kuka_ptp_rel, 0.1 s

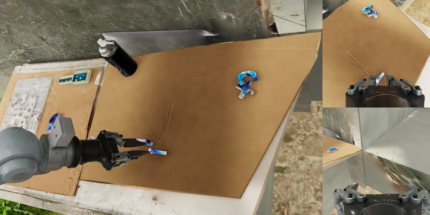R joints -108 44 86 87 30 -7 -71, 296 -557 223, 70 41 -58, 51 -86 1, 101. L joints 23 -11 51 -122 -53 28 1, 315 185 82, 30 -42 -86, -81 -59 0, 23. Camera 175 -202 704, 33 47 -82, 18 -88 -44

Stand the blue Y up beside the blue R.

L: PTP_REL {A1 -1.25, A2 -0.74, A3 0.10, A4 1.09, A5 3.83, A6 0.77, A7 4.23}
L: GRIP(22.8)
